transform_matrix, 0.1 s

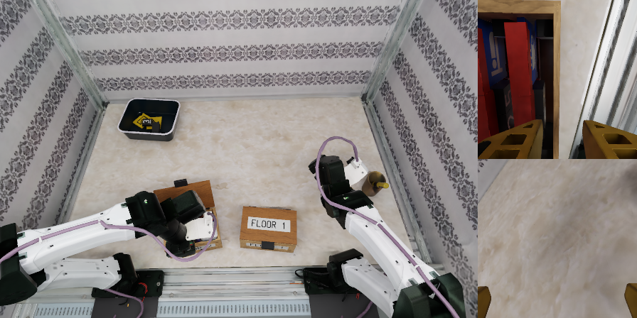R 278 -306 134, 73 -27 -62, -62 -63 -47, 90. L 85 117 109, 4 -19 -98, -98 -21 0, 25. Camera -167 -41 893, 56 2 -83, -1 -100 -3
right matrix: 0.264 -0.625 0.735 0.278 -0.733 -0.625 -0.269 -0.306 0.627 -0.467 -0.623 0.134; gripper: 0.090
left matrix: 0.203 -0.979 0.037 0.085 -0.960 -0.206 -0.191 0.117 0.194 0.004 -0.981 0.109; gripper: 0.025

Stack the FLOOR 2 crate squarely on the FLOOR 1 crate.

right matrix: 0.266 -0.626 0.733 0.278 -0.732 -0.626 -0.269 -0.305 0.627 -0.465 -0.625 0.134; gripper: 0.091
left matrix: 0.190 -0.981 0.049 0.088 -0.957 -0.196 -0.215 0.109 0.220 -0.007 -0.975 0.097; gripper: 0.024
